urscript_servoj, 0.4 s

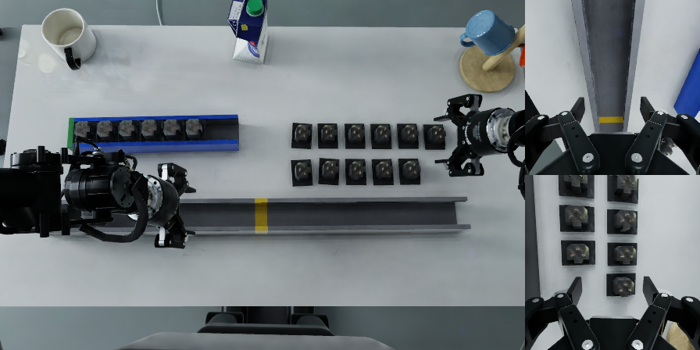R joints 91 -32 -70 59 69 26 -28, 408 -354 77, 20 25 -95, 98 -1 20, 78. L joints -98 26 45 -103 -77 15 9, 276 123 75, 1 -31 -95, 100 -1 1, 76. Camera 149 -1 904, 23 -1 -97, -1 -100 1
servoj([1.5937, -0.5604, -1.2250, 1.0370, 1.2073, 0.4538, -0.4878]) # right
rq_move(28) # right
servoj([-1.7141, 0.4465, 0.7887, -1.7914, -1.3390, 0.2608, 0.1593]) # left
rq_move(32) # left

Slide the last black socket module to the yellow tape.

servoj([1.7464, -0.5309, -1.2364, 1.3172, 1.2155, 0.3027, -0.4155]) # right
rq_move(26) # right
servoj([-1.7389, 0.5973, 0.8963, -1.8090, -1.2119, 0.1709, 0.2416]) # left
rq_move(94) # left
